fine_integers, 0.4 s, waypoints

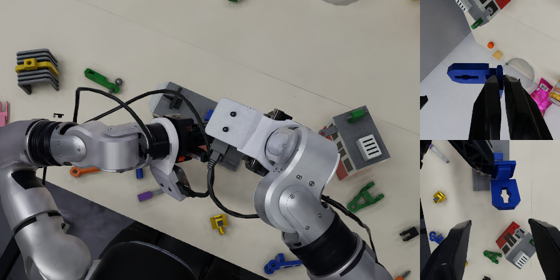R 278 -39 328, 23 31 -92, 97 -5 22, 52. L 285 22 266, 58 -58 -58, 12 76 -64, 6. Camera 105 -42 946, 23 10 -97, 40 -92 0
27784,-3903,32803,-21496,-21273,-5910,5154,28457,2200,26585,-1319,23457,-9073,557

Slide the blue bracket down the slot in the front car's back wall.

27756,-3886,33042,-21533,-21291,-6023,5222,27446,1532,27576,-693,22815,-9342,0
